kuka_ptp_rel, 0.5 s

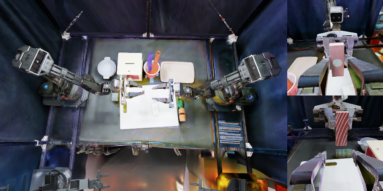R joints 10 -2 58 13 -58 -8, -45 -37 200, -1 100 -1, 100 1 1, 47. L joints -12 -5 53 -17 -51 11, -38 25 236, 2 -100 1, -100 -2 1, 24. Camera -285 1 1036, 26 2 -96, 3 -100 -1

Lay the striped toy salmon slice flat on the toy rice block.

R: PTP_REL {A1 -0.09, A2 0.14, A3 -0.05, A4 -0.12, A5 -0.12, A6 0.08}
R: GRIP(45.6)
L: PTP_REL {A1 -0.19, A2 0.00, A3 0.14, A4 -0.21, A5 -0.17, A6 0.11}
L: GRIP(0.0)
